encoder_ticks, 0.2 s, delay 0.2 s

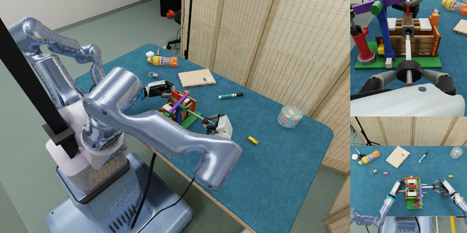R joints 19 -85 26 -68 -110 41 61, 402 -220 102, -2 91 -42, 100 2 0, 40, tips -6 67 134, -4 128 142, -12 86 85, -30 85 81, -49 91 78. L joints -57 -115 7 -69 53 83 -46, 394 -13 147, 8 -100 -1, 100 8 0, 6, tips -8 79 131, -6 112 138, 5 86 86, 23 87 81, 41 93 79. Camera -130 -521 780, 49 47 -73, 68 -73 0
2259,1080,2339,1271,794,2509,2739,40,-6,67,134,-4,128,142,-12,86,85,-30,85,81,-49,91,78,1401,735,2125,1259,2648,2993,1519,6,-8,79,131,-6,112,138,5,86,86,23,87,81,41,93,79

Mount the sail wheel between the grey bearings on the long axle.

2257,1071,2353,1253,810,2491,2703,0,-6,67,134,-4,128,142,-12,86,85,-30,85,81,-49,91,78,1401,735,2125,1259,2648,2993,1519,0,-8,79,131,-6,111,137,5,86,86,23,87,81,41,93,79
